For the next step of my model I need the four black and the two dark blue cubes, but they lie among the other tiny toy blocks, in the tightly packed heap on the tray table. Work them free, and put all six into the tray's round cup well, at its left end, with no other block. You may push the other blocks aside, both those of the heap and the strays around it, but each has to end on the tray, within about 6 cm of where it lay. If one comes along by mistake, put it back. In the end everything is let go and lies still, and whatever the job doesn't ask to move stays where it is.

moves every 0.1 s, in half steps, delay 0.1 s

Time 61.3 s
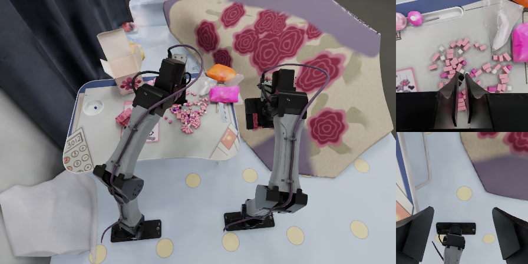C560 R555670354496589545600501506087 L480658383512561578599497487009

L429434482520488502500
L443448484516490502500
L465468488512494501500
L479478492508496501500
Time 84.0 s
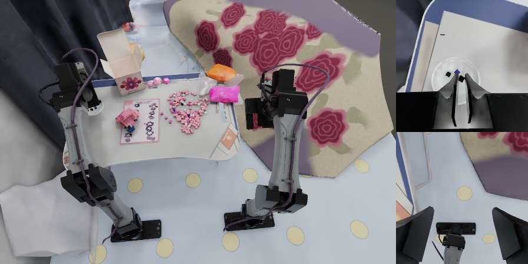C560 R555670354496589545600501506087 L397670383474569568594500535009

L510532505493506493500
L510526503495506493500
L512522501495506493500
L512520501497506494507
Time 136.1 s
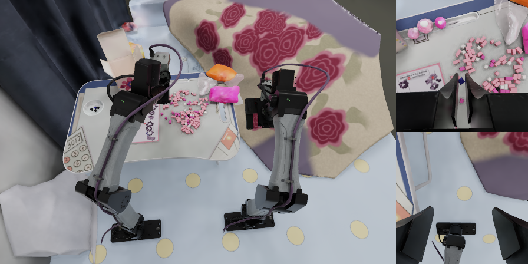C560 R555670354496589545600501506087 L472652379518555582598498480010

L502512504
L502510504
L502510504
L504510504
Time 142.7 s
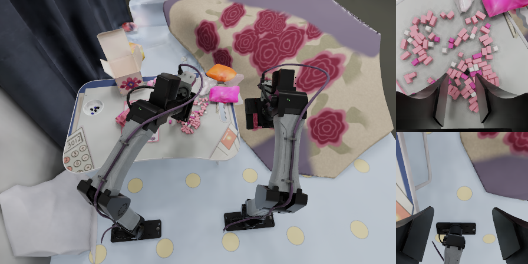C560 R555670354496589545600501506087 L489666369537564567587499451040

L510500497
L509494495
L507492495
L507492493
L507492493
L507492495
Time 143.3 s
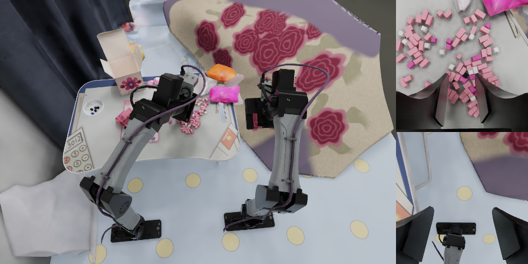C560 R555670354496589545600501506087 L490667369537566565587499451040

L504492496
L500492498
L500492498
L500492498
L500492498
L498492500
L498492500
L498492500
L498492500
L498494500
L498494500
L502494498502498498474
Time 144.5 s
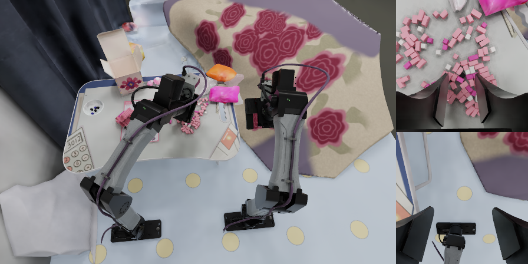C560 R555670354496589545600501506087 L491667368538566565587499450040

L508494497502498498474
L506498497502498500484
L504502496
L496510500500496502500
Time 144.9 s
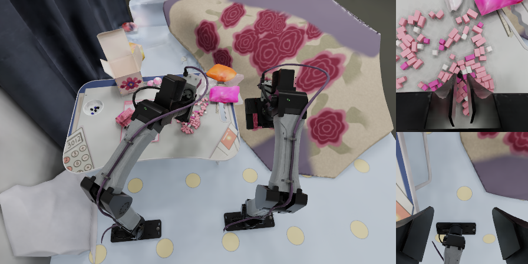C560 R555670354496589545600501506087 L492667368539566564586499449014

L492518501498496502500
L490526499494496503500
L488534497491496505500
L488532497493496505500
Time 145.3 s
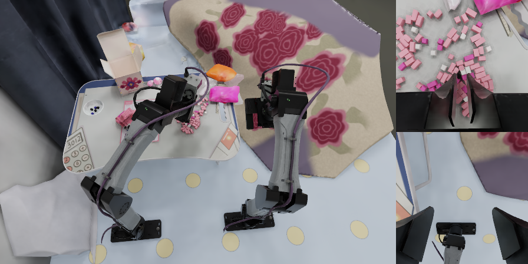C560 R555670354496589545600501506087 L492668368539566564586499449014

L488536495491496505500
L488530497493496505500
L488522497496496504500
L490518497496496504500
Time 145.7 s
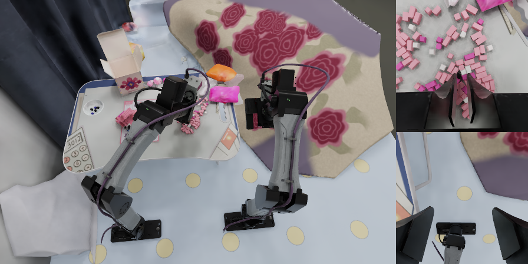C560 R555670354496589545600501506087 L492670368538567563586499449014

L490514497496496504500
L490514497496496504500
L490514497496496504500
L490516497496496504500
L490514497496496504500
L488514497496496504526
L490514497496496504526
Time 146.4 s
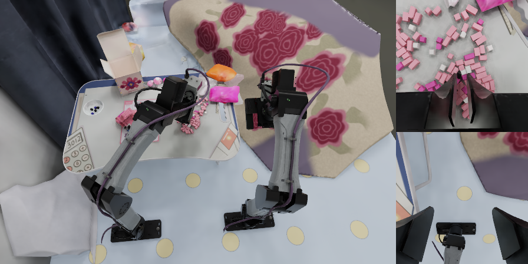C560 R555670354496589545600501506087 L492670368538567564586499449019

L490516497496496504516
L492514495
L492514495
L494512495
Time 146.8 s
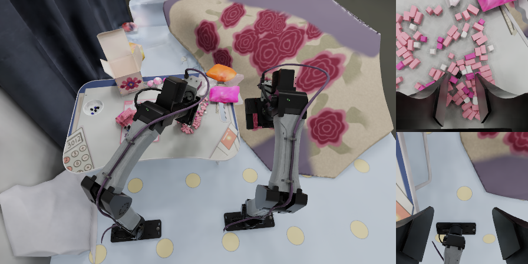C560 R555670354496589545600501506087 L492670368538567564586499450040

L496500500500500502500
L498486502502500500500
L498478504504500498500
L500470504506500497500
L502470502506500497500
L502470502506500497500
L502470502506500497500
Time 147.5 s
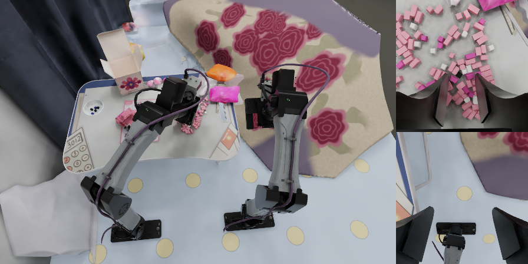C560 R555670354496589545600501506087 L492670368538567564587499450040

L502470502506500497500
L502470502506502497500
L504470502506502497500
L504474502506502497500
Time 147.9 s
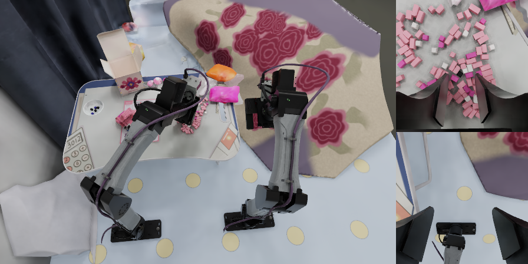C560 R555670354496589545600501506087 L492669367537567565587500450040

L506484503
L504494502
L502496502
L502496502
L504498502
L504498502
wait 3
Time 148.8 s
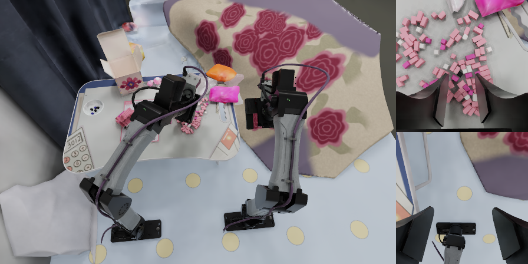C560 R555670354496589545600501506087 L492666368538565566587500450040

hold
hold
L503502508502500498469
L506502515504500496469
L508502521506500497482
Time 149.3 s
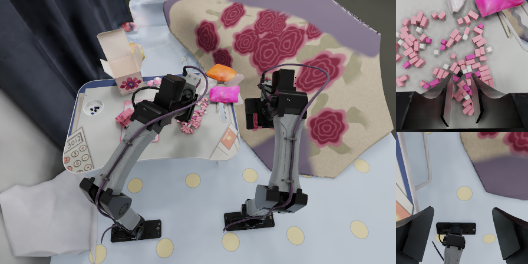C560 R555670354496589545600501506087 L492666368538564566587500450009

L511504525509500495500
L508512521506500497500
L506520517
L503530508498500502500
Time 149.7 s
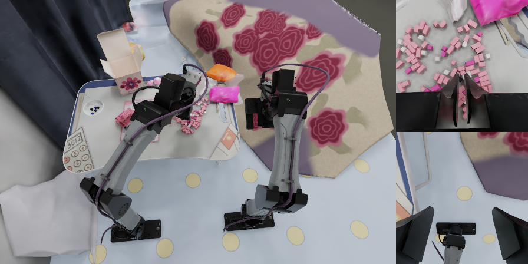C560 R555670354496589545600501506087 L493665370539561568587500450008

L502532504496500504500
L500536502494500503500
L500542502491500505500
L500544502491500505500
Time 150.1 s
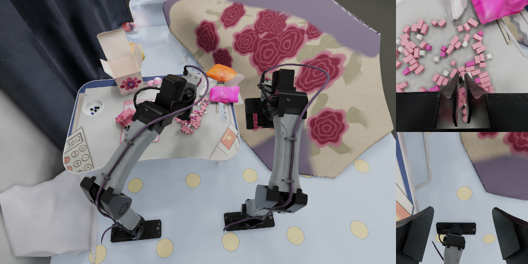C560 R555670354496589545600501506087 L493667370539562568587500450008

L500542500493500505500
L500542502494500503500
L500534502494500503500
L502520504498500502500
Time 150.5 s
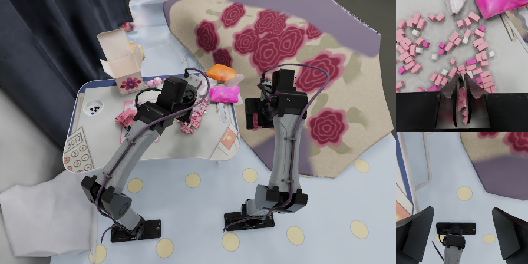C560 R555670354496589545600501506087 L493670370538564567587500450008

L500516502
L500516502
L500516502
L500516502
L500516504
L500516502498500502532
L500516502498500502532
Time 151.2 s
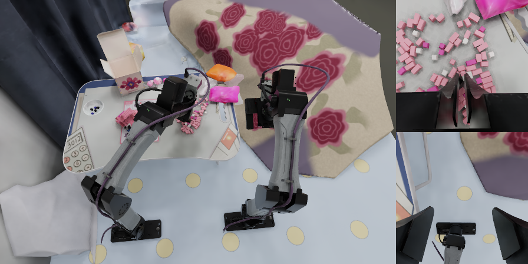C560 R555670354496589545600501506087 L493670370538564567587500450014

L500516502498500502520
L500516500
L498516498
L496516496
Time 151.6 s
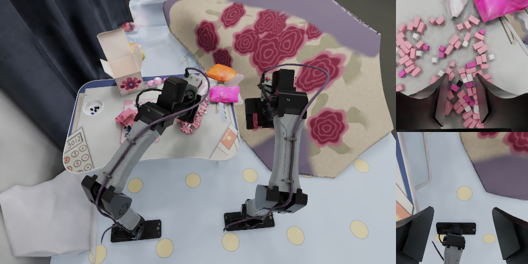C560 R555670354496589545600501506087 L493670371539563568587500450040

L497516494494500501500
L496502496496500500500
L498488496500500498500
L498480498
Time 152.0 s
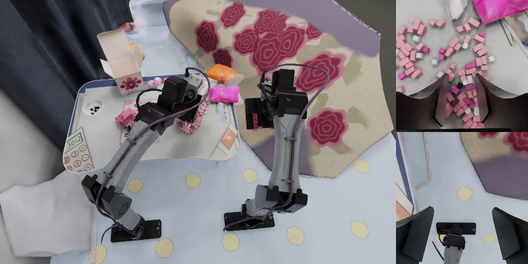C560 R555670354496589545600501506087 L494670371539562568587500450040

L498472498502500496500
L498472498
L498472498
L500474498
L500472500
L502474502504500496500
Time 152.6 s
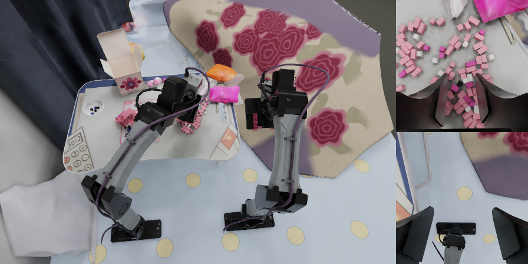C560 R555670354496589545600501506087 L493669370539563567587500450040

L504478504504500496500
L504488504
L504496502
L504500502
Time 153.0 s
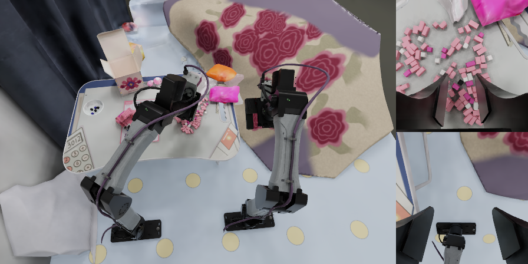C560 R555670354496589545600501506087 L493666371539561569587500450040

hold
hold
hold
L504498502504500500474
L506500503504500500474
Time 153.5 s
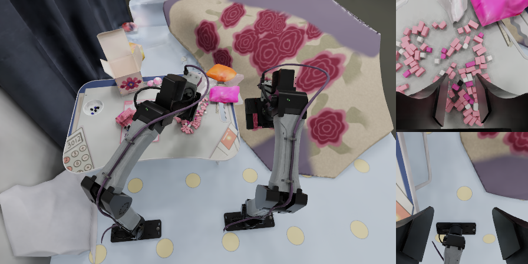C560 R555670354496589545600501506087 L493667371539561568587500450035

L504504502504500500484
L504508502502500500500
L502516502500500502500
L500522500498500504500
L500530498
L500536498495500506500
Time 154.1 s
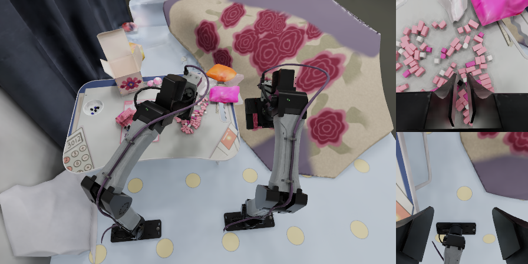C560 R555670354496589545600501506087 L493667371539562568587500450015

L500536498495500506500
L500524498
L500522498
L500522498
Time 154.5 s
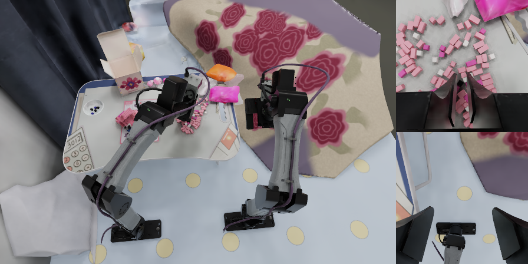C560 R555670354496589545600501506087 L493670371539563567587500450015

L499518494
L497514494
L497514494
L496514496
L497514494
L497514494
L497514494498500504526
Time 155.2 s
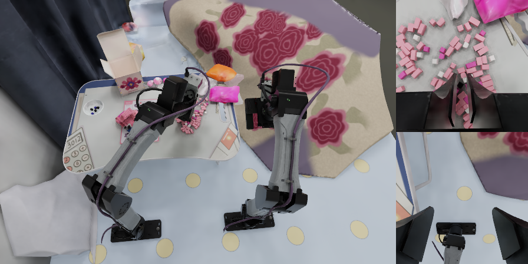C560 R555670354496589545600501506087 L493670371539563567587500450015

L497514494498500504526
L496516496498500504516
L496514496
L496506496
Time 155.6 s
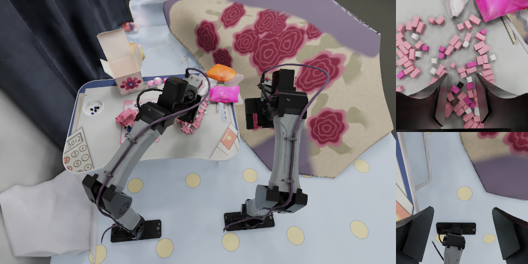C560 R555670354496589545600501506087 L493671371538564567587500450040

L496502498
L498488500504500500500
L500474502506500497500
L500468504508500497500
L500460504511500495500
L502460504511500495500
L502460504511500495500
L502460504511500495500
L502460504511500495500
L502460504511500495500
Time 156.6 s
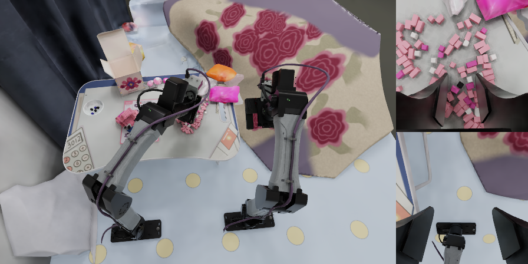C560 R555670354496589545600501506087 L493671371538564567587500450040

L500464504508500497500
L500474502506498497500
L498486500
hold
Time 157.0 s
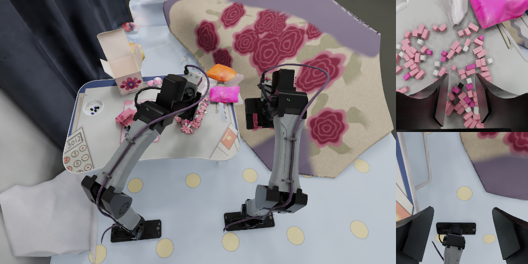C560 R555670354496589545600501506087 L494667372540560569587501450040

hold
hold
L495500491498500502476
L492500485494500503476
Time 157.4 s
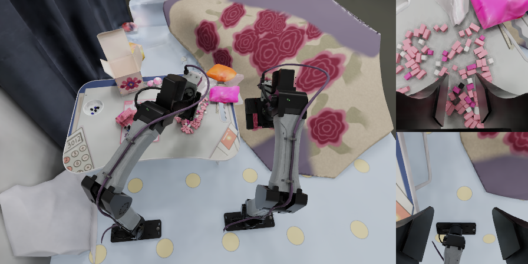C560 R555670354496589545600501506087 L493667372539560570587501450036

L488502481492500503485
L486498476491500505500
L490504481492500503500
L492506485494500503500
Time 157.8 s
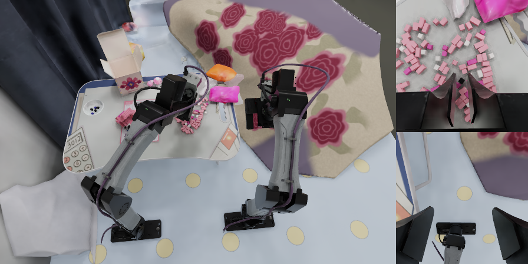C560 R555670354496589545600501506087 L492667370538563568587501450017

L495512491494500501500
L497516494
L499524494494500503500
L499532492491500505500
L497536492489500505500
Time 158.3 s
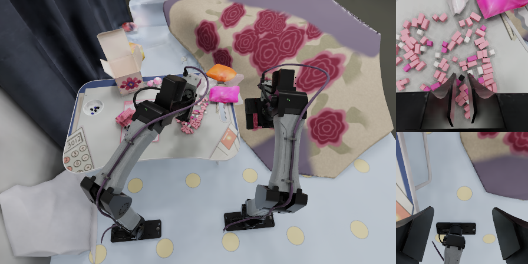C560 R555670354496589545600501506087 L492668369537564567587501450017

L495540491489500505500
L497536492489500505500
L497530492492500503500
L499520494494500501500
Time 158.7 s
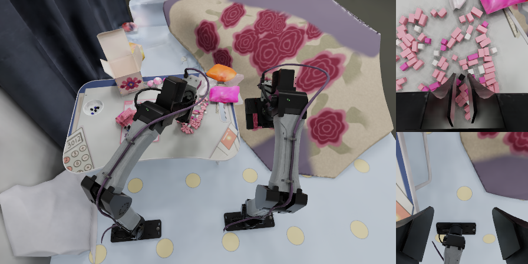C560 R555670354496589545600501506087 L491670369537566566587501450017

L498516496
L498516496
L498516496
L499516494
L501516494
L501516494496500502524
L498516496496500502524
L498516496496500502514
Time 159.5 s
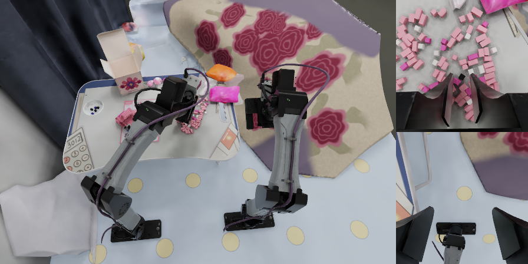C560 R555670354496589545600501506087 L491670369536566566587501451040

L500516496
L500514496
L500514498
L500500500498500500500
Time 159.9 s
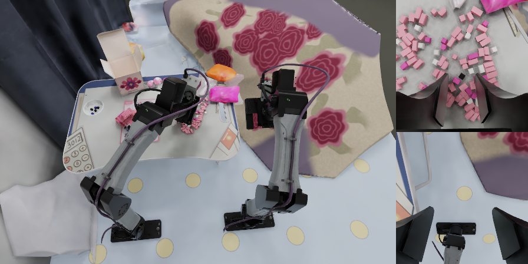C560 R555670354496589545600501506087 L491670369537566566587501451040

L502488502502500498500
L502478504
L504470504506500497500
L504472504506500497500
L505472509506500497500
L505472509506500497500
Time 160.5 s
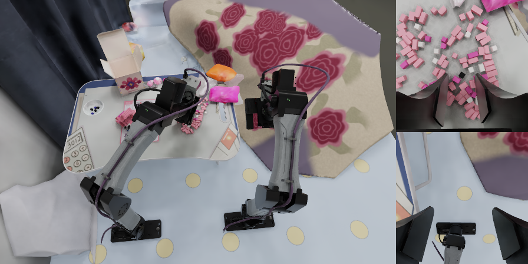C560 R555670354496589545600501506087 L491670368536566566587501451040

L505472509506500497500
L505472509507500495500
L507472511509500495500
L507476511507500495500
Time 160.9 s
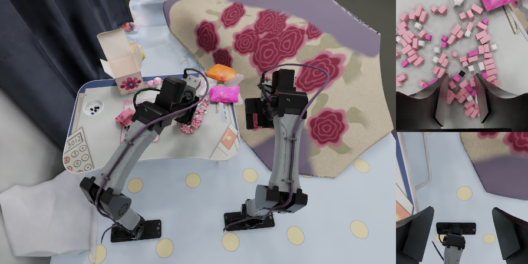C560 R555670354496589545600501506087 L491668368537566566587501451040

L505482511506500497500
L505490509
L503500506
L503502506
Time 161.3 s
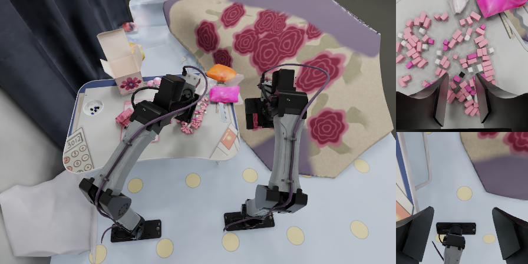C560 R555670354496589545600501506087 L491666368537564567587501451040

L503502506
L503500506
L504498504
L502498504
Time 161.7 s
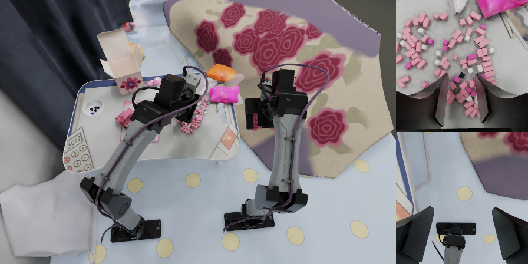C560 R555670354496589545600501506087 L491667369537565567587501451040

L502496504
L502498502
hold
hold
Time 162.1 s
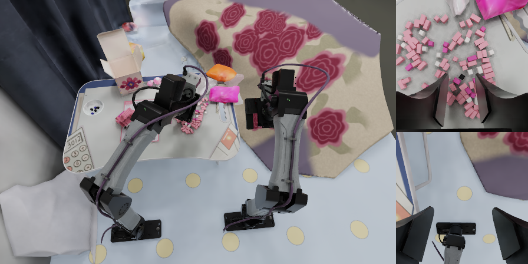C560 R555670354496589545600501506087 L492666369538564567587501451040

hold
hold
hold
L500504500498500498477
L502506504498500498477
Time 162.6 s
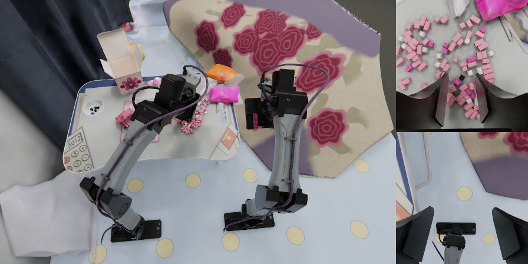C560 R555670354496589545600501506087 L492666369538563568587501451036

L502512502498500498486
L504520498496500500500
L502524496494502501500
L499518494494500501500
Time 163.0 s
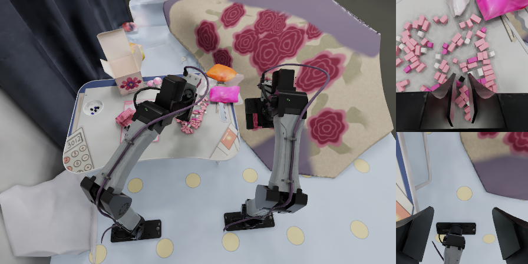C560 R555670354496589545600501506087 L492668370537564567587501451017

L498518496494500501500
L499518494494500501500
L499520494494500501500
L499522494492500501500
